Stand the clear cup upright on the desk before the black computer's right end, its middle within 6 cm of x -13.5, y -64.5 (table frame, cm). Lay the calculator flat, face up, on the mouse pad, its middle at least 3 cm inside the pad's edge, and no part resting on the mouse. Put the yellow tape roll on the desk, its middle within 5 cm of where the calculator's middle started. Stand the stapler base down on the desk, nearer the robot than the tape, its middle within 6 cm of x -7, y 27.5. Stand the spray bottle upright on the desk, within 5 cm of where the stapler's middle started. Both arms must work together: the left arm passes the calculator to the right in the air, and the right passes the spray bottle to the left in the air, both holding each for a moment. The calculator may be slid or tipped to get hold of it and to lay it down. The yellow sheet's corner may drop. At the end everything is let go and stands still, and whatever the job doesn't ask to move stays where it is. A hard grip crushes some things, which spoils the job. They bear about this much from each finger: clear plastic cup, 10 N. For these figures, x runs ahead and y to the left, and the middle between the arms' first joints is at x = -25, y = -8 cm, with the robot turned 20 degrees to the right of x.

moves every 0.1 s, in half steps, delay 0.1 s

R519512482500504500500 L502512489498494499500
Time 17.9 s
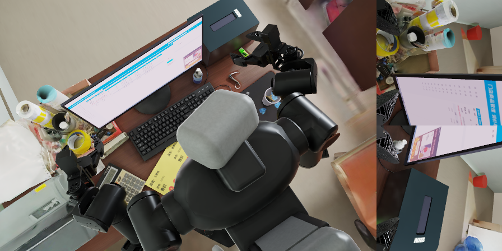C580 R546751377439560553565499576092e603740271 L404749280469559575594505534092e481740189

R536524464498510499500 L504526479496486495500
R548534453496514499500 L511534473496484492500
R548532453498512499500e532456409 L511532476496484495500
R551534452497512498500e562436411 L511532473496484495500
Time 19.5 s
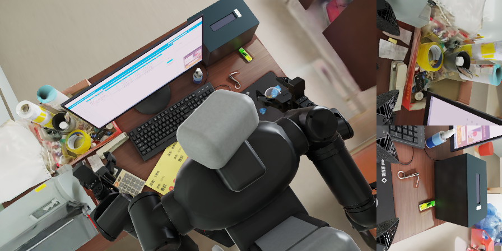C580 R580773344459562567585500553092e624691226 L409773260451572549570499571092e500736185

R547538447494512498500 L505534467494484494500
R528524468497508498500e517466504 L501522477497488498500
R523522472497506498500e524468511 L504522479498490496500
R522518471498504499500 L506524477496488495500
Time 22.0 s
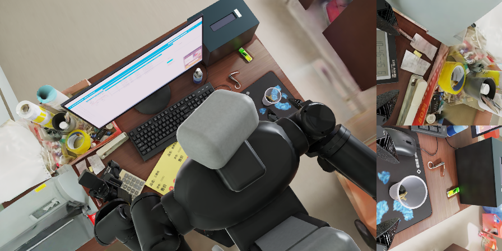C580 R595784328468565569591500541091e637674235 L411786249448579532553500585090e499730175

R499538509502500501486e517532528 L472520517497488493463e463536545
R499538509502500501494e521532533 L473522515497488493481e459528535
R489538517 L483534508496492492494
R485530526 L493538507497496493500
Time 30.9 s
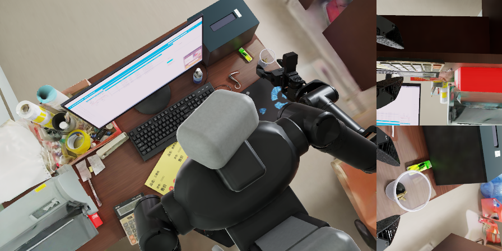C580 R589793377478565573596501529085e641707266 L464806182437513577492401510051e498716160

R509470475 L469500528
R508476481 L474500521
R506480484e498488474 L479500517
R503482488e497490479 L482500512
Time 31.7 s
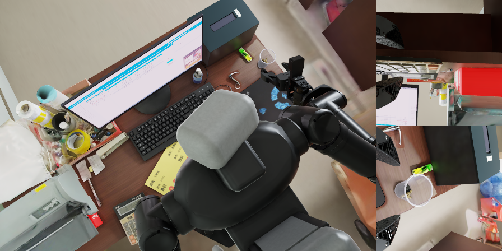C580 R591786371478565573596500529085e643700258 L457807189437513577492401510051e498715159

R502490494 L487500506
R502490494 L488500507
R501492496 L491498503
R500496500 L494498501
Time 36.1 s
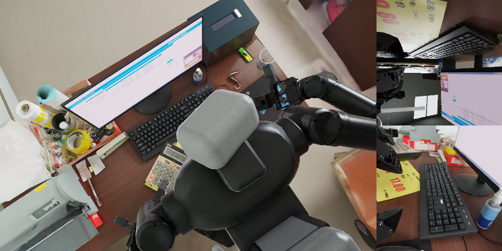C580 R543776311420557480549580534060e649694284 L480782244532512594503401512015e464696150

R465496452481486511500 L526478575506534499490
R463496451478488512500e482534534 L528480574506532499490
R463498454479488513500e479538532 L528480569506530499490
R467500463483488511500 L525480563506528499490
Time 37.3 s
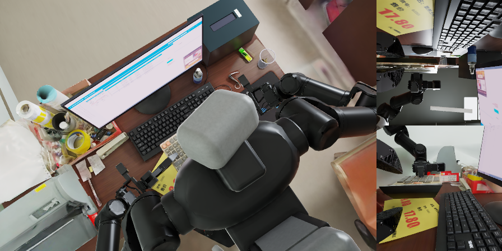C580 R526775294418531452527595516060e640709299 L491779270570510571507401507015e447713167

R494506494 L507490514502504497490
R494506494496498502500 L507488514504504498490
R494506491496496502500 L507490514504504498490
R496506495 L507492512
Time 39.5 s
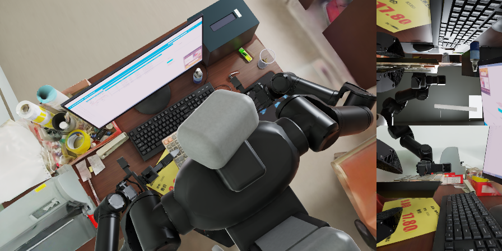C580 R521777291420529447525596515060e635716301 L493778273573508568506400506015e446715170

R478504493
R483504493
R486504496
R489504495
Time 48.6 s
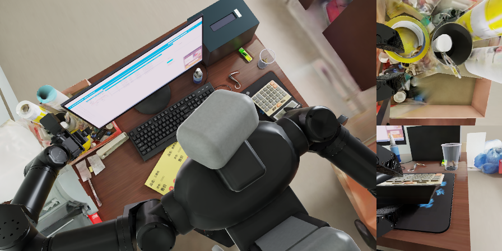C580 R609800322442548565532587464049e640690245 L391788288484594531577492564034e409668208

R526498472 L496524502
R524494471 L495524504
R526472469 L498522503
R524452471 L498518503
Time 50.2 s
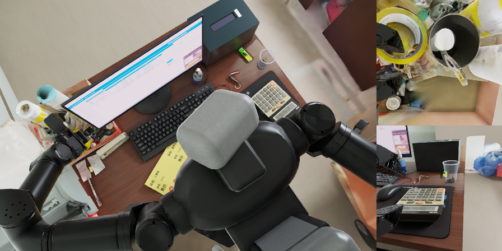C580 R616781314442548565532587464049e642671242 L390797290484594531577492564034e408671215

R496494495
R498498496
hold
hold
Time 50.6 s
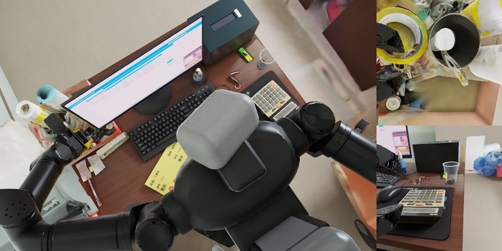C580 R616780313442549565532587464049e642669242 L390797290484594531577492564034e408671215

hold
R472502505506496492507 L500502500501500498466
R446502512513492484507 L500500500501500498466
R427498516516490484505 L498500499500500500476
R428498517516490484500 L500500500500500500488
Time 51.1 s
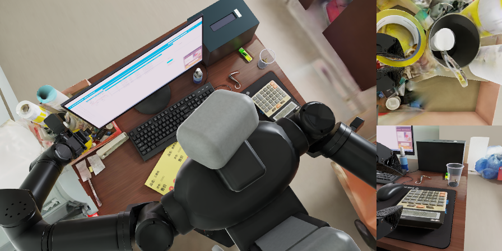C580 R610781315443550566541586470054e641669240 L390797290484594531577491564013e408671215

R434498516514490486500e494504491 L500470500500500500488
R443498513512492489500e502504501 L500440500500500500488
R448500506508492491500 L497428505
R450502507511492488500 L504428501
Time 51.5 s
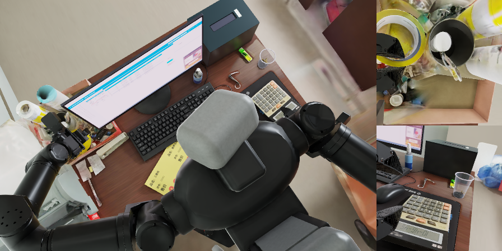C580 R598781318444549567552583481055e639670237 L390790289484594530577492563012e408669211

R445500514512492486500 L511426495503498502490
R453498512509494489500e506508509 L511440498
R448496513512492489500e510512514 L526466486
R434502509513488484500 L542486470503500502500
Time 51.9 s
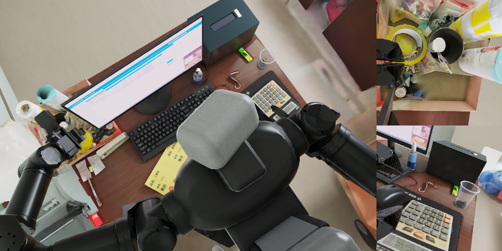C580 R590780321446549568559580490055e638673236 L391779288483594531577493564000e410666202

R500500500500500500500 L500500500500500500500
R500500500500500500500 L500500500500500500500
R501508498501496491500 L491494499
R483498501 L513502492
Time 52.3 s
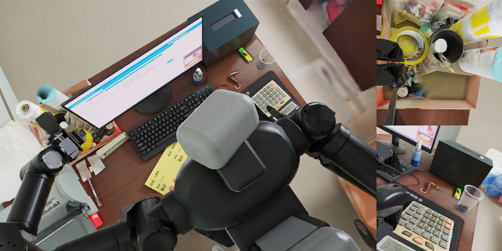C580 R586781321446550567565576495055e638674237 L393777286481593532577494564000e410667199

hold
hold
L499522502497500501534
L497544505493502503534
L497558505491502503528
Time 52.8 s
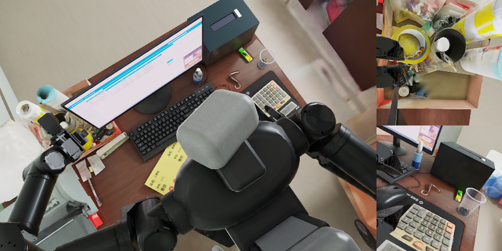C580 R585781321445550567565576496055e638674237 L393779287480593531577495564014e410668200

L497560505492502502511
L497558505
L495550504
L497540505
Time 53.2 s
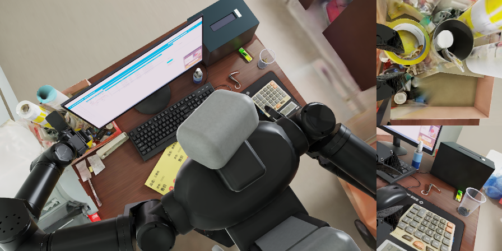C580 R585781321445550567565576496055e638674237 L392790288479594528577498563033e408668210

L496530507
L497524505
L497520505
L498516503
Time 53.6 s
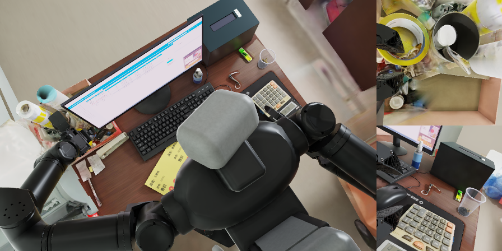C580 R585781321446550567565576496055e638674237 L391795289479594527577499563033e408670215

L499514504
L499512504
L499512504
L497512505
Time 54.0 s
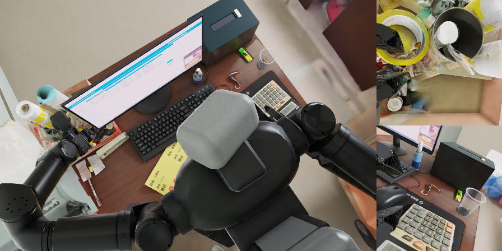C580 R585781321445550567565576496055e638674237 L391798290479594527577499563033e408671217

L498510503
L499504502
hold
hold
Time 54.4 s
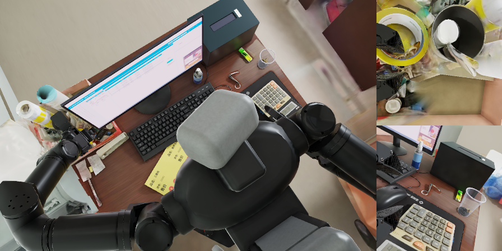C580 R585781321445550567565576496055e638674237 L391800290479594527577499563033e408672219

hold
R479500506506498494500 L501500503500500500467
R462502510511494488500 L501500503500500500467
R449498514512492489500e503524507 L502500501500500500476
R452498514512492489500e507524514 L501500498500500500488
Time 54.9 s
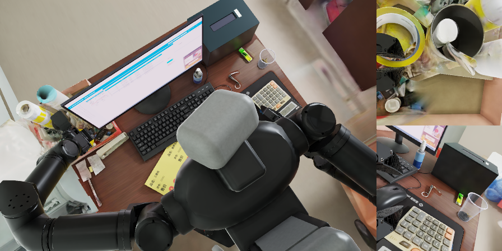C580 R580782322447550568570572501055e637677236 L391799290479594527577499563013e408672219

R454500508509492489500 L500470500500500500488
R461500508508494491500 L500440500500500500488
R467498509507494493500 L499424502
R481498507505498496500e511510517 L498450503
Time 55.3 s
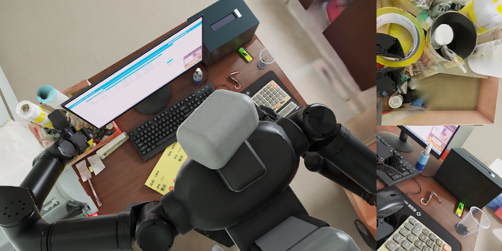C580 R572782324447550569575566510055e637681237 L391792290480594527578499563013e408669215

R478498507506496494500e511512519 L504452498
R469504503506494492500 L511440488502498501490
R469502506507494493500 L510436492
R463500509508494491500 L526462479508500503490
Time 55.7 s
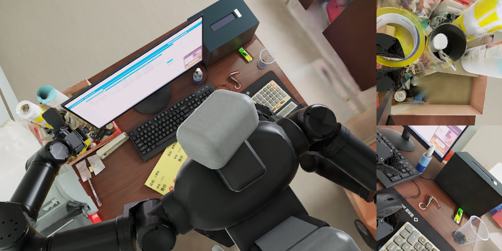C580 R567782325448549569578561515055e638685239 L392781289479594527577499564013e409667206

R456500512511492488500 L542484463508500506490
R449498512512492489500e500534514 L556502449507500504490
R451498513513492487500e501536517 L556502453508500503490
R450502510512490486500 L554504455508498503490
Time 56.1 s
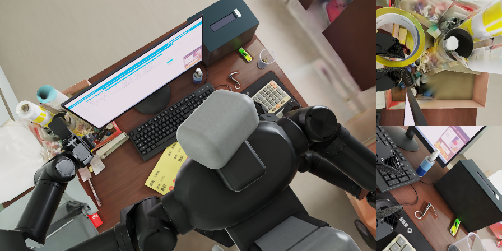C580 R558782328449549571582552524055e637691240 L399778281474591531578500563013e413672191

R452502511511492488500 L554506455509498504490
R449498514512492489500 L557508454509500504490
R449498514512492489500 L558512452507500504490
R449498514511492488500 L557512454505498503490
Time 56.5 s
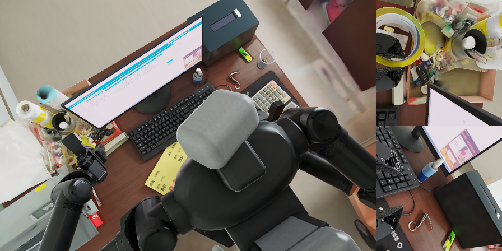C580 R549782330449548571585541533055e635698242 L409779272470588537578500563013e423682175

R451498513511492488500e496538524 L557512454506498502490
R449496514513492487500e495538526 L556514453506500502490
R449498512513490487500 L556514453507500504490
R451502513511490488500 L553516454507498504490
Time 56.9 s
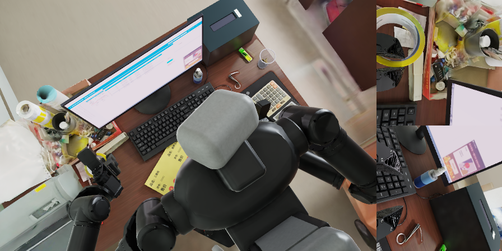C580 R539782332450547573586529541055e633706245 L418782263467585540578500563013e436687162

R452504514511490488500 L559520451504498501490
R451502520512492489500 L553526449
R454506522512492489500 L549530451503500499490e566498462
R459514525511492488500 L543536450e562498469
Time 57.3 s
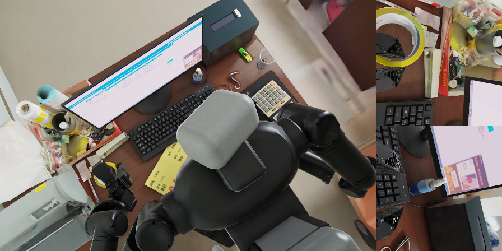C580 R531783335449546573586519547055e630712248 L427785255465583543578500563013e447688154

R465518527509494489500 L541540450
R478512519506496494500 L524528468
R482516519503496495500e493524532 L516530480
R484522523504496493500e491526535 L511532488
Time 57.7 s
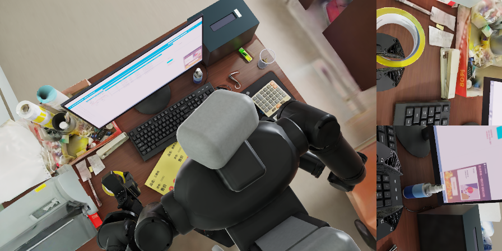C580 R524786340449545574585510552055e626720253 L434792247465583544578500563013e456687150

R482520527506496494500 L510536485
R485520519504496493500 L509528489
R489516517503498495500 L507522493
R491512513502498497500 L506518494
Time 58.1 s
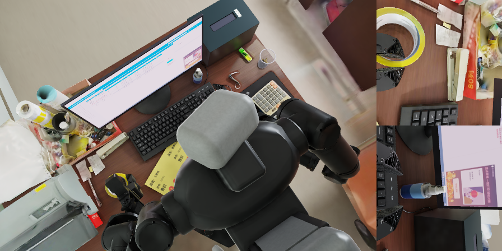C580 R521789345449544574584504555055e624725258 L435798245465583543578500563013e457690150

R493512510 L503514495e516512498
R494510508502498497500 L502512497e516512498
R496510507 L502512497
R496510507e499506519 L504510498
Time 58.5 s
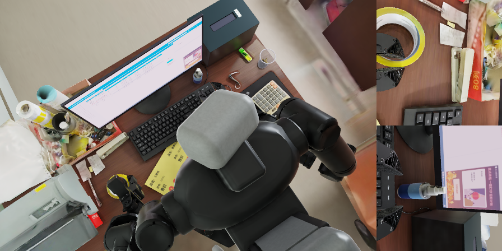C580 R519791347449544574583502555055e622727260 L436801243465583543578500563013e459691149

R496510507501498498500e501506520 L504510498
R494506506 L504508498
R498504503 L501504498
hold
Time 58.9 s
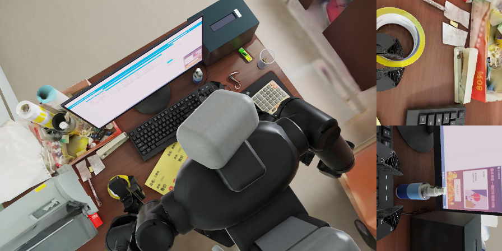C580 R518791348449544574583501556055e622728262 L436802243465583543578500563013e460692150

R501506498
R501506498
R501504498
hold
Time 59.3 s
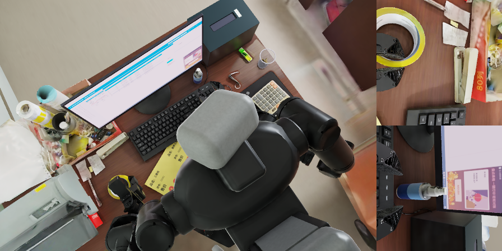C580 R518792348449544574583501556055e622728263 L436802243465583543578500563013e460692150

hold
L502500501500500500528
L502500501500500500528
L505458496497502501524
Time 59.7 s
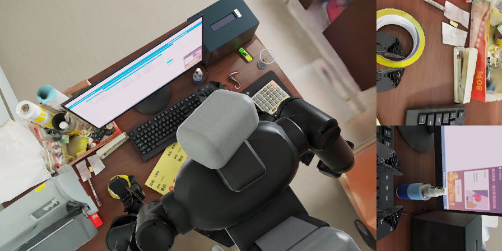C580 R518792348449544574583501556055e622728263 L436802243465583544578500563023e460691149

L508414491496504502509
L498426513494518508500
L489462527488530514500
L482484538486534514500
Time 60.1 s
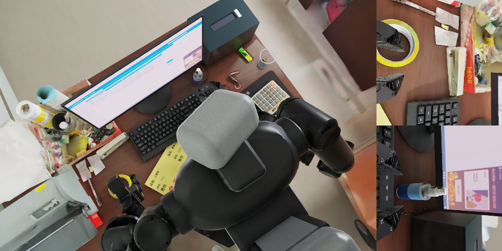C580 R518792348449544574583501556055e622728263 L437792243465583543580503560039e458684148

L483490544487534516500e435516536
L479494546487534516500e434518540
L482496545487532516500
L482496545487532516500
